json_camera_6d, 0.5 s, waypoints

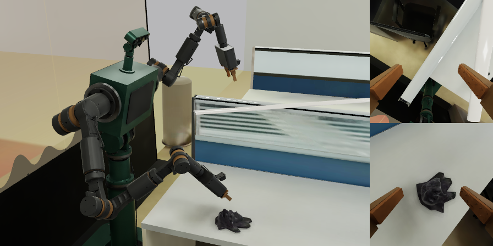R 143 264 1633, 61 58 54, 45 30 -84, 72. L 217 -217 2025, 28 87 40, 25 34 -91, 72. Base. Camera 939, 0 -94 -34
{"right": {"position": [0.143, 0.264, 1.633], "rotation": [0.653, -0.754, 0.079, 0.451, 0.303, -0.840], "gripper": 0.072}, "left": {"position": [0.217, -0.217, 2.025], "rotation": [0.927, -0.354, 0.124, 0.251, 0.339, -0.907], "gripper": 0.072}, "base": [0.000, 0.000, 0.000]}

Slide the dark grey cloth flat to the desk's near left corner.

{"right": {"position": [0.140, 0.281, 1.634], "rotation": [0.658, -0.749, 0.077, 0.448, 0.307, -0.840], "gripper": 0.072}, "left": {"position": [0.217, -0.217, 2.026], "rotation": [0.927, -0.354, 0.123, 0.250, 0.340, -0.906], "gripper": 0.071}, "base": [0.000, 0.000, 0.000]}
